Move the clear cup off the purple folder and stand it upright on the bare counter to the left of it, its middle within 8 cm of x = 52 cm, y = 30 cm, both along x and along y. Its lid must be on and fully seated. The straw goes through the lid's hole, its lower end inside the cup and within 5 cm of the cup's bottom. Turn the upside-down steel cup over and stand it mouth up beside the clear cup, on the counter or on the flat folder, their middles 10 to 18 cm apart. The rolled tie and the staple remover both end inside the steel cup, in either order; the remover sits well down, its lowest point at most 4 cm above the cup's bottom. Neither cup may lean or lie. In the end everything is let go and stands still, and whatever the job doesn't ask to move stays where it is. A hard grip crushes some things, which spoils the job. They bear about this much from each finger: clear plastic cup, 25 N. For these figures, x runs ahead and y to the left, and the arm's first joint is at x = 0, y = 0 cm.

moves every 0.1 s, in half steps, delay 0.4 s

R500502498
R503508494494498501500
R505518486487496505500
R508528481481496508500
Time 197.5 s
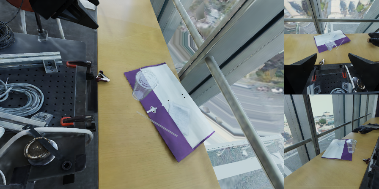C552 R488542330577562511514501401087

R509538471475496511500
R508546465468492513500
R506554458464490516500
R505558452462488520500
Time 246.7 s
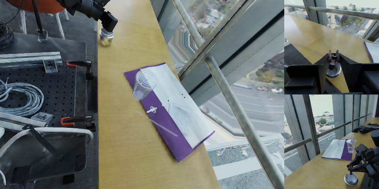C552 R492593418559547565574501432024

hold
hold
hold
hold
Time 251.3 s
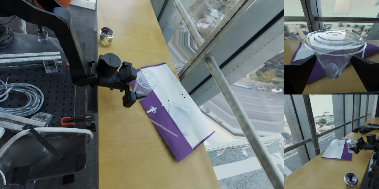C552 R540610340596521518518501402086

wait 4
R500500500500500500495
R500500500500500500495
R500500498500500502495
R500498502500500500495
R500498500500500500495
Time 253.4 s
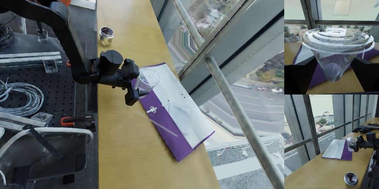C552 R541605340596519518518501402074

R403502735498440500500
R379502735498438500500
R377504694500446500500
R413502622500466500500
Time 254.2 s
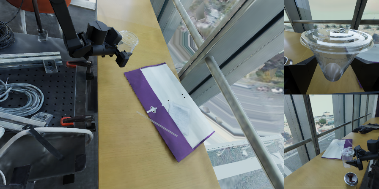C552 R515606394576520562563501422074

hold
hold
R502512498
R500534500
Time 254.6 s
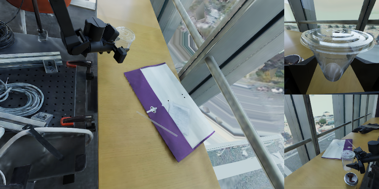C552 R513606397574520564565501424074

R500540500
R500526500
R502504502
hold
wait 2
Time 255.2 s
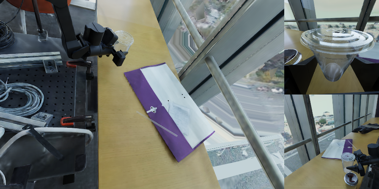C552 R512611397574520564565501424074

hold
R500500500500500500514
R500500498500500500512
R500500498500500500507
hold
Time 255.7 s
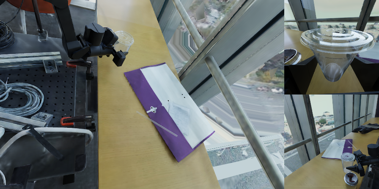C552 R513611397574520564565501424074

R474478477
R448456456
R439434449
R443424454
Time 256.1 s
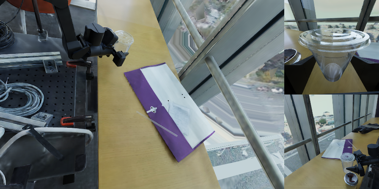C552 R513611397574520564565501424085

R465416472
R487410489
R500404498
R498404502
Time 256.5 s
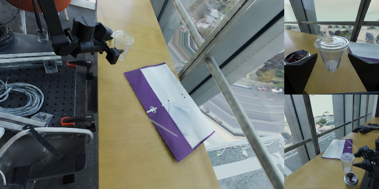C552 R504602390574520564565501424085

R498442502
R498480500
R500500500
hold
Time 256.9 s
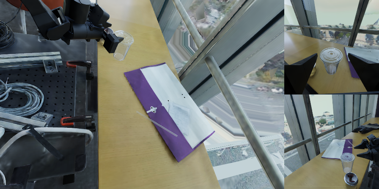C552 R501584387574520564565501424085

hold
R504500498500502502500
R521508490499508508500
R542522480499514514500
R562536464498522522500
R575544452499530528500
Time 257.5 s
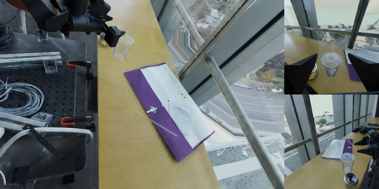C552 R501579387574520564565501424085

R585552437499538532500
R589560421498542536500
R588564409498546538500
R581566396498548538500
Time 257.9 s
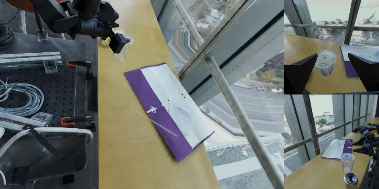C552 R510584382578529555556507417085

R572566385496552536500
R561564382496552536500
R549562376496552534500
R535558377497550532500
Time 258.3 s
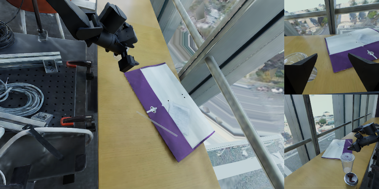C552 R527596366581550530526515405085

R522550384495546528500
R513542393495542524500
R506534408496536520500
R500528424496530516500
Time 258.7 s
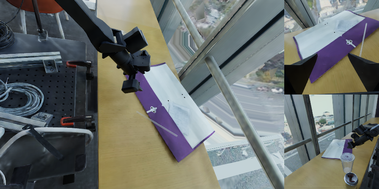C552 R539609343572569500487513402085

R498518443497522512500
R498512466497514508500
R499502486500506504500
hold
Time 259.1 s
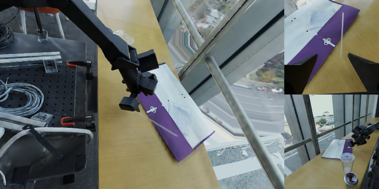C552 R541617322557579479459505409085

hold
hold
hold
R500500500500500500460
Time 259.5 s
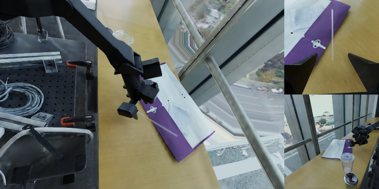C552 R541619316551582473451501413085

R500500500500500498460
R500500500500500500460
R498502500500500500476
R504502498
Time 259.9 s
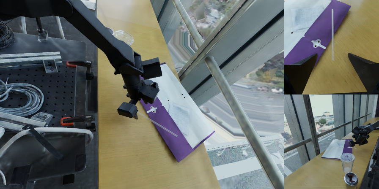C552 R541619316551582473452501413078

R506508497
R509510495
R506510497
R506508497
